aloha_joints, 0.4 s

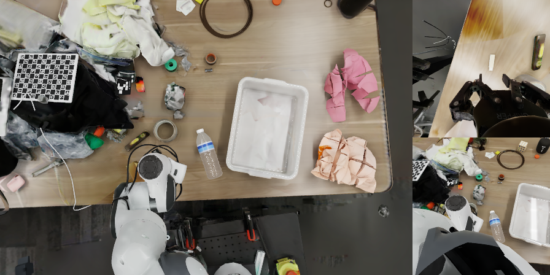R joints 57 33 -24 -136 38 162 66, 430 214 53, 0 -1 -100, 91 41 -1, 60. Camera 404 61 1352, 10 -1 -100, -9 -100 0
[0.997, 0.569, -0.424, -2.377, 0.660, 2.828, 1.159, 0.69]

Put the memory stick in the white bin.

[1.024, 0.581, -0.409, -2.365, 0.694, 2.837, 1.229, 0.68]
